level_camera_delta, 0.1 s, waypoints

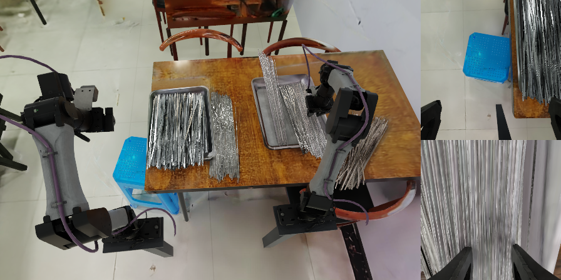R 415 885 599, 2 100 -1, 100 -2 2, 31. L -356 636 410, -2 88 48, 100 0 5, 90. Camera 956, -2 88 48, 100 2 0

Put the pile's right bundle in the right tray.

R501496506506498501469 L500500500
